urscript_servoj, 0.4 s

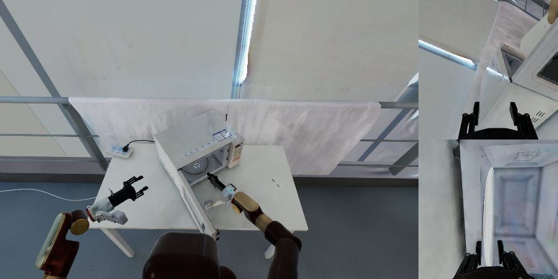R joints 53 26 -84 -50 -28 -11 -25, 655 -55 64, 74 66 -13, 10 9 99, 26. L joints 23 55 -30 -119 -10 -25 -36, 431 241 351, 67 -74 -7, -36 -24 -90, 52. Camera -52 -39 1168, 68 -1 -74, 0 -100 2
servoj([0.9252, 0.4555, -1.4718, -0.8781, -0.4949, -0.1937, -0.4306]) # right
rq_move(162) # right
servoj([0.3928, 0.9664, -0.5269, -2.0768, -0.1686, -0.4366, -0.6358]) # left
rq_move(69) # left

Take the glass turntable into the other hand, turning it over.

servoj([0.9300, 0.4153, -1.4721, -0.8257, -0.4962, -0.2117, -0.4389]) # right
rq_move(201) # right
